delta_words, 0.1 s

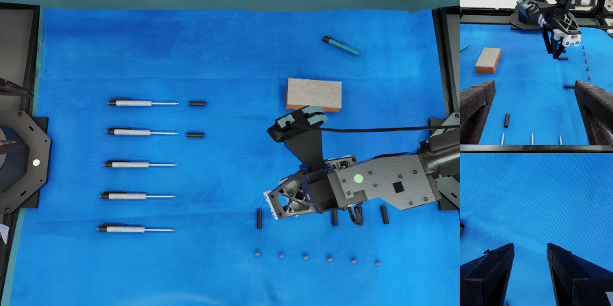R 130 697 107, -8 99 14, 91 2 41, 27. L -266 479 163, 100 6 -2, -2 -4 -100, 63. Camera 769, 1 97 24, 100 -1 0

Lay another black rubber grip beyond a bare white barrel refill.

R right 49 down 6 near 29 cw 13 open 1 L tipaway 0
